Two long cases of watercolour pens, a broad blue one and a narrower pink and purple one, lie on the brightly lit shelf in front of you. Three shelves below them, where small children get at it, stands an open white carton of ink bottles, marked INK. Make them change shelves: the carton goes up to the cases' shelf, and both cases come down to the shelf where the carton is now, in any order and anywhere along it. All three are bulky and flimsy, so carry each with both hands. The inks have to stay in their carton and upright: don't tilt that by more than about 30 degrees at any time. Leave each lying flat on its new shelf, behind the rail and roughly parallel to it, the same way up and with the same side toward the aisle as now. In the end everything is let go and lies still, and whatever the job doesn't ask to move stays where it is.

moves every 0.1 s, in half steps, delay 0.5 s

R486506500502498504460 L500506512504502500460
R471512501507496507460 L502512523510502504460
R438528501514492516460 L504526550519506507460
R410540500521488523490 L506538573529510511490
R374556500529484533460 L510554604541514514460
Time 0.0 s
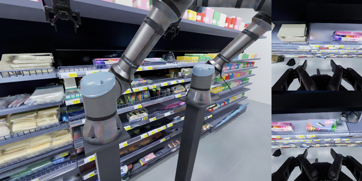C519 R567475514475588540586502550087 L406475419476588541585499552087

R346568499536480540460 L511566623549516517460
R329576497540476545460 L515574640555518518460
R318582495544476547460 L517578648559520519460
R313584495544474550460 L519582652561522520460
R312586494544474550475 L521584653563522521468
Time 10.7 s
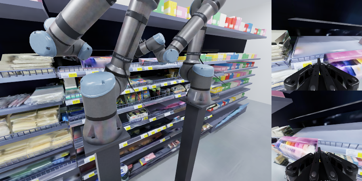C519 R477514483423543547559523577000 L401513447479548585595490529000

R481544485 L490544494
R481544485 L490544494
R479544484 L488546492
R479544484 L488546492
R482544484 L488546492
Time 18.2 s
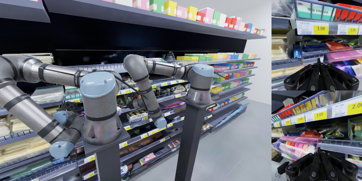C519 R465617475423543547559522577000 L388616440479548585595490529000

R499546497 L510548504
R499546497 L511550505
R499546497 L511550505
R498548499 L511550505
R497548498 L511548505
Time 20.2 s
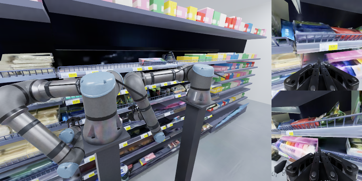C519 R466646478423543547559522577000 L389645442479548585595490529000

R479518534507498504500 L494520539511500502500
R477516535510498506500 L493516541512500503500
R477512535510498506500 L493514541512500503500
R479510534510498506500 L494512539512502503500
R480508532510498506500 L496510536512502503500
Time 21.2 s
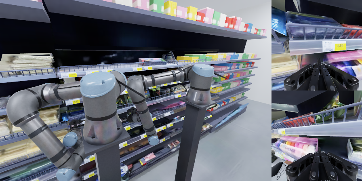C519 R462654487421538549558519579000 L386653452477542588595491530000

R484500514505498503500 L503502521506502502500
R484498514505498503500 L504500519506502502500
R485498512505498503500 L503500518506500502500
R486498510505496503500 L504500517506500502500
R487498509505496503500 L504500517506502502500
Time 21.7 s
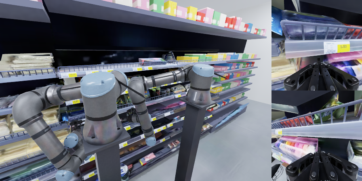C519 R460655491421534550558517580000 L384654455476538589595491529000

R486498508 L505500515
R487498506 L505500515
R487498506502498504500 L506500513504502500500
R490498505 L507500512
R488498504 L507500512
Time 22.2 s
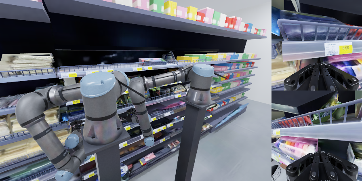C519 R459655494420532551557515581000 L383654458475535590595492530000

R489496502503498502500 L508502510504502500500
R489496502 L508502510
R489496502 L508500510
R489496502 L508500510
R489498502501498503500 L507500512504502500500
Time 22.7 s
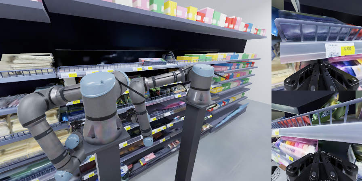C519 R458655496419530551557514581000 L382654460475533591595492529000

R489498502 L507500512
R489498502502498504500 L507500512
R489498502 L508500510
R490498501 L509500508
R491496499 L510500506
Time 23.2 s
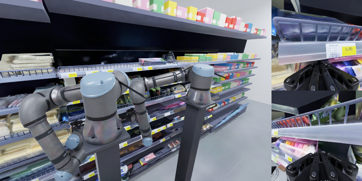C519 R458655497419529551557513581000 L382655461474531591595492529000

R492496497 L508500505
R493496496 L510500504
R492496495 L510500504
R492496495 L510500504
R492496495 L510500504
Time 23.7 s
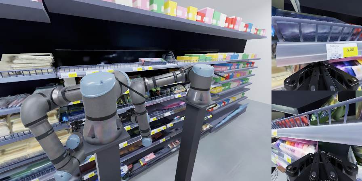C519 R457655498419528552556513582000 L381655462474530592595493530000

R493496496 L510500504
R493496496 L510500504
R493496496 L510500504
R492496495 L511500502
R492496495 L511500502
R492496495 L511500502
R488498504 L507502512503502499500
R486498515502498501500 L505502522
R480498528503498502500 L499504535506502502500
R476500537506498502500 L497504546506502502500
R475504543506498502500 L494510551508502503500
R474508545506496502500 L494514553508502503500
R475520539505496503500 L497526546506502502500
R480530532 L500536538
R483542520 L504546527
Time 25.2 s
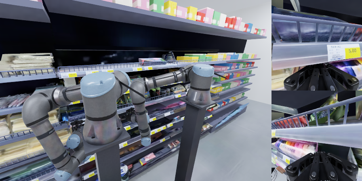C519 R457655500419527552556513582000 L381655464474529592595493530000

R486550510 L508554517
R489554502 L510558511
R491554499 L510558506
R492550497 L510554504
R495544497 L508548503
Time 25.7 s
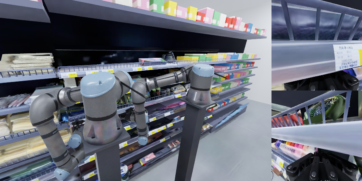C519 R454657507418525552556511582000 L379657470473526593595493530000

R495536497 L508540503
R495530497 L508532503
R495520497 L508522503
R495512497 L508514503
R495506497 L509508501
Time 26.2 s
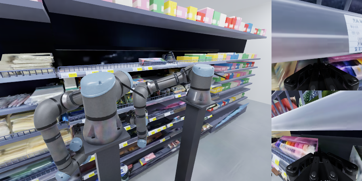C519 R454665509418524552556511582000 L378665472473525593595493530000

R495502497 L509504501
R495500497 L509504501
R495500497 L509502501
R495500497 L509502501
R495500497 L509502501
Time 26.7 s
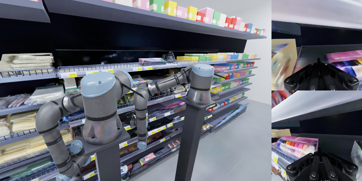C519 R454670509418524552555511583000 L378670472473525593595493530000

R507500504 L496500495
R518498509 L484498488
R531496500 L487494473
R542492489 L489490458
R553486465 L503482436
R559480441 L519476417
R564472418493504496500 L533468407493502496500
R571466403488506492500 L542460401488504492500
R576466418485508490500 L555458421487506491500
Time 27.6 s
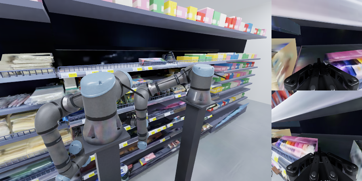C519 R455670509417524551554511583000 L378670471474525593596493529000

R580466437485508490500 L564458444487508491500
R591472480490506494500 L591466484493510493500
R600478514495504497500 L612474517496512495500
R616482548500504500500 L641480550502512497500
R632486572 L667484573506514499500
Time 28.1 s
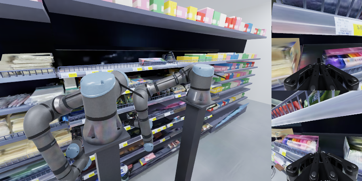C519 R464668499418526551556512582000 L381667459475528593596492528000

R646490588505504503500 L684488587507514500500
R653490595508504503500 L696490594508516498500
R656490597508502503500 L701490597510516499500
R658492598508502503500 L703490598510516499500
R660492599508502503500 L706490598510516499500
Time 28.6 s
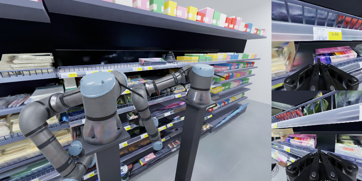C519 R478664497421531552558514580000 L395663457481532593597490523000

R660492599508502503500 L706490598510516499500
R660492599508504503500 L706490598510516499500
R660490599507504504500 L706490598510516499500
R660490599507504504500 L705490599512516500500
R660490599507502504500 L704486601512516500500
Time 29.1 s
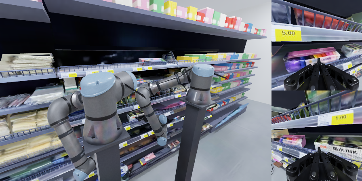C519 R501662511421528554559512580000 L424661471489529595598489515000

R650492593508502503500 L691486595512516500500
R638490588508502503500 L678488589510514499500
R611492571506502502500 L644490572507512500500
R589492557 L614490559506508499500
R558494539 L574492540503506499500
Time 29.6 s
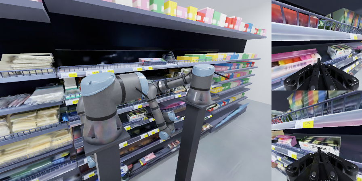C519 R524661526421525556560511579000 L455661486497524597599488506000

R536496525 L545494526
R519498515 L524496515
R509498508 L511496509
R503498507 L504496505
R501498506 L500496504
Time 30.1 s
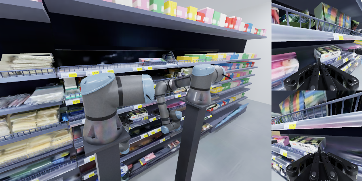C519 R543660538421522558560509579000 L479660498504520598599488499000

R501498506 L500496504
R500498504 L498498503
R500498504
R500498504
hold
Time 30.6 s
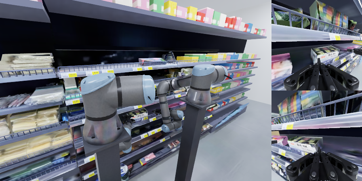C519 R547660540421522558561508579000 L484659500505519598599488498000

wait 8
R491506511503500502500 L494504513503500502500
R482510524505500503500 L487510525505500503500
R464518548510500506500 L473518549510500506500
R448526567513500509500 L464530567513500509500
R437530581517500511500 L456536581515500510500
R430532591517500511500 L452540590517500511500
R432536585515500510500 L456540588515500510500
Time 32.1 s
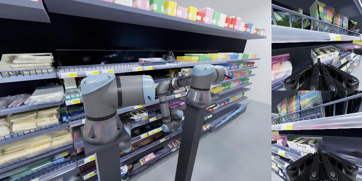C519 R546660541422521558561508579000 L483659501505519598599488498000

R434536577512500508500 L462542582512500508500
R440534557508500505500 L478538569508500505500
R448530538505500503500 L490534557
R456522517 L505524541
R464514501 L516516527
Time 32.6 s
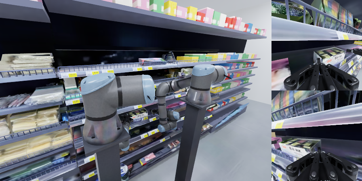C519 R539663551421513560561505579000 L478662512504512599600492497000

R474508496 L516510515
R484504492 L515506507
R490504494 L511506502
R493504493 L508506498
R494504491 L508506498
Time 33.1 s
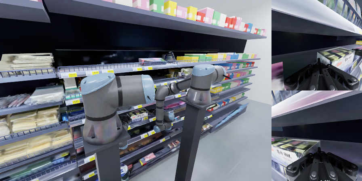C519 R531668560421508561561503579000 L474667523504507600600495497000

R494502491 L509506496
R494502491 L509506496
R495502492 L509506496
R494498491 L509502496
R492494490 L512496496
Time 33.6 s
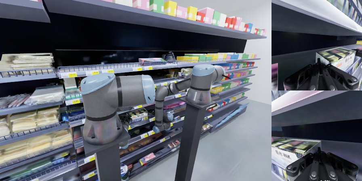C519 R529668560421508561561503579000 L475667524503507600600496497000

R494484487 L514486492
R495472485 L515474491
R498454485 L516456489
R499440483 L516440489
R498434485 L516434489
R497432486 L515432491
R496440488 L513440494
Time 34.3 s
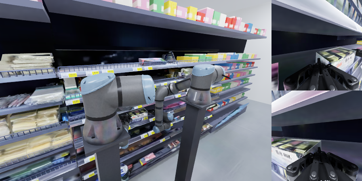C519 R529668559421509561562503579000 L475667524503508600600496497000

R494448491 L512448496
R494464491 L511464498
R493476493 L510476499
R493486493 L510486499
R492492495 L510490499
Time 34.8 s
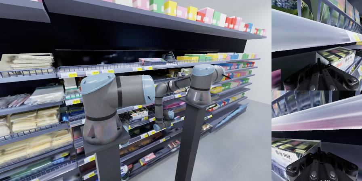C519 R530660558421509561562503579000 L476659522503508600600496498000

R492494495 L509494501
R492496495 L509494501
R492496495 L509496501
R492496495 L509496501
R498494485 L515494491
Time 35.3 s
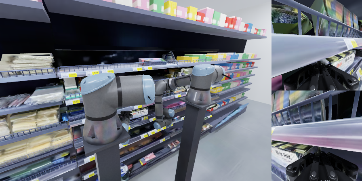C519 R530655557421509561562503579000 L476655522503508600600496498000

R504492474 L522492481
R511490464500498500500 L527490472499502497500
R514490459 L531490465
R514490456498498499500 L533490464
R515492455495498497500 L534492462495504497500
R515494455492498495500 L534492462492504495500
R516494453488498492500 L535494460490504494500
R516496453488498492500 L535494460488504492500
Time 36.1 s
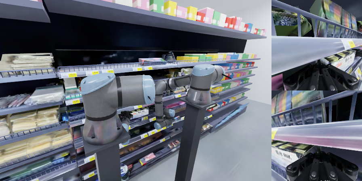C519 R531654555421509561562503579000 L477654520503508600600495498000

R517496451487498491500 L535496460488504490500
R517496451487498491500 L535496460488504490500
R516496453487498491500 L535496460488504490500
R516494453487498491500 L535492460487502491500
R516492453487498491500 L535490460487502491500
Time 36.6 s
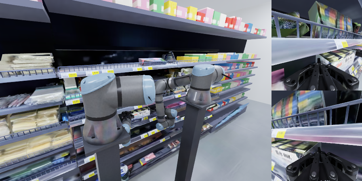C519 R535654549422513561562505578000 L481653514503511599600493497000

R516490453487498491500 L535486460487502491500
R516488453487498491500 L535486460485504490500
R516486453485498493500 L535484460486504489500
R516486453485498493500 L535484460486504489500
R516484453485498493500 L534482462489504491500
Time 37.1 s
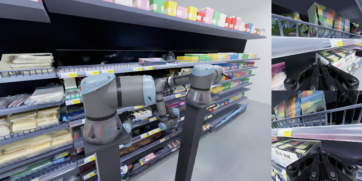C519 R538654543423521561563507577000 L484653508505518598599488498000

R515482455488498492500 L534480462491504492500
R516480456492498495500 L534478462494504494500
R516478456495496497500 L534476462495504497500
R516478456 L534476462
R512480463 L529478469
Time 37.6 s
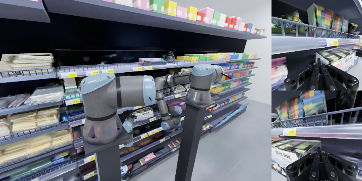C519 R542652537425529559564510576000 L488652502506526596599483499000

R514468459 L531468465
R516458456 L535456463
R518428457 L535426463
R518400461 L536400466
R513372473 L531370477
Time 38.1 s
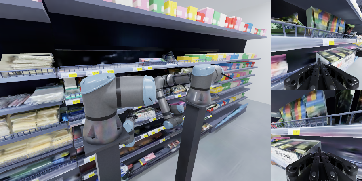C519 R545650531426534558564512576000 L491649497507530595598480499000

R507350481 L526350486
R505336489 L523336493
R504328493 L520328498
R503326495 L517324499
R502324497 L516324501
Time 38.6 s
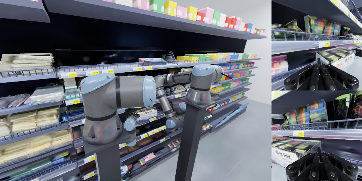C519 R549644526426534557564512576000 L494643492507530595598480499000

R500324496 L514324500
R500324496 L514324500
R500322496 L514322500
R500324496 L513324499
R499324494 L513324499
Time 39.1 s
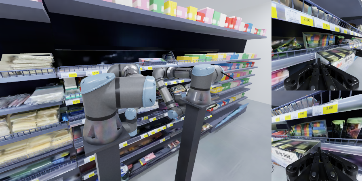C519 R551621525425534557564512576000 L496620491507530595598480499000

R499324494 L511324498
R495324492 L508324495
R493324488 L506324494
R485326483 L496326488
R473328478 L487328483
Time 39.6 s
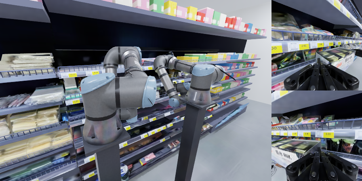C519 R551592526425534557564512576000 L497591491507530595598480499000

R458334469 L471334475
R445340463 L458338466
R429348452 L442348456
R417356445 L430356450
R405368437 L418366443
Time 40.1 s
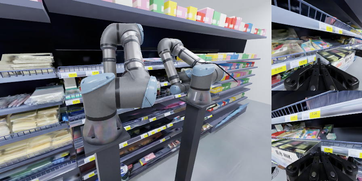C519 R551566526425534557564512576000 L497565491507530595598480499000

R396376432 L409374438
R388384426 L401384432
R385388424 L398388430
R381392422 L394392428
R379394423 L393394427
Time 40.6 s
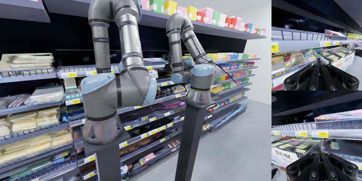C519 R543542521425534557564512576000 L489541486507530595598480499000

R377394422 L393396427
R377392422 L391396426
R379394425 L395400431
R384398429 L400402434
R394410442 L410414448
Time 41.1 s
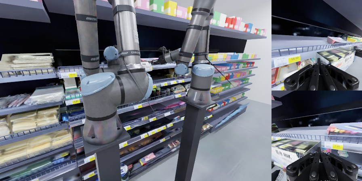C519 R526524511425534557564512576000 L472523477507530595598480499000

R404422453 L420424461
R419438470 L434438477
R431452482 L447450490
R450466489 L464466496
R454476497 L470474507
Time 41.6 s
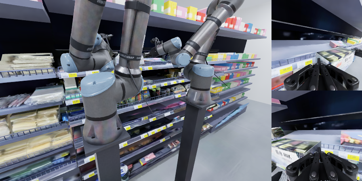C519 R510511502425534557564512576000 L457509467507530595598480499000

R457480504 L473478513
R456482510 L471480519
R459484512 L473482521
R459488516 L474484526
R463490521 L476488530
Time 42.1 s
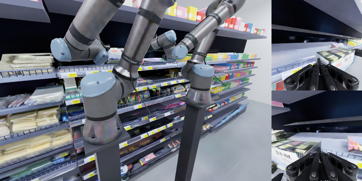C519 R498500497425533557564512576000 L444500463507530595598480499000

R462492526 L476490534
R463492529 L476492537
R463496531502498501500 L477496540504502500500
R465500532505498503500 L479502541508502503500
R466504535508498505500 L480506542510502504500
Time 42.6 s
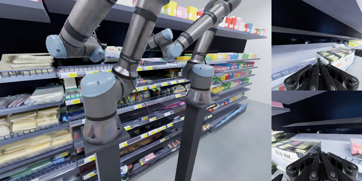C519 R493498500425533557564512576000 L439497465507530595598480499000

R467508536512498508500 L482508543513502506500
R467510536511498509500 L482510543512502508500
R467510536512498510500 L484510544513502509500
R467510536513498509500 L484510544513502509500
R473508528510498506500 L489508536510502506500
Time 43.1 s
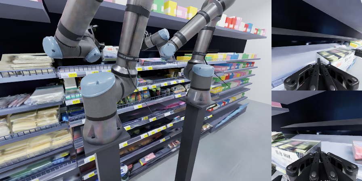C519 R488497505425533558564511576000 L435496470507529596598481499000

R473506528512498508500 L489506536513502506500
R473504528512498508500 L488504537513502506500
R471502531513498509500 L486502541515504507500
R469500535515498510500 L485502542515504510500
R467500536515498510500 L484502544517504511500
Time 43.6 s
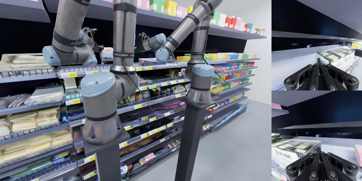C519 R484499511424526560563509577000 L431498476506523597599485498000

R467500536517498511500 L485502545517502511500
R472500529513498509500 L490502538513502509500
R472502529512498508500 L490502538512502508500
R472502529510498506500 L490504538510502506500
R470504533510496506500 L488504542510502506500
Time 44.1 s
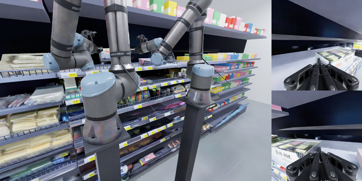C519 R481499516423519561563507577000 L427498482505517598599489497000

R475504524507496504500 L491504532507504504500
R475510524505496503500 L492510531506504502500
R476516523 L492516531
R477518521 L493518529
R478526517 L496528526
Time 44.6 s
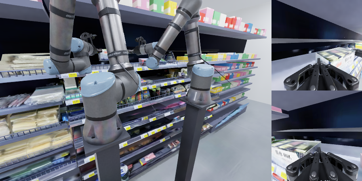C519 R478499522423512563563504577000 L424499487505511599600493496000

R481532511 L498534522
R483536508 L500538519
R486528503 L503530514
R488528500 L505530510
R489528498 L507530507
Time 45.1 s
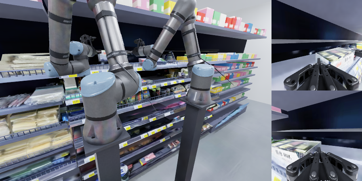C519 R475501527422508562563503578000 L421500492505507600600495495000

R490530496 L510530504
R490530494 L510530504
R490528494 L511528502
R491526492 L511528502
R491524492 L512526503
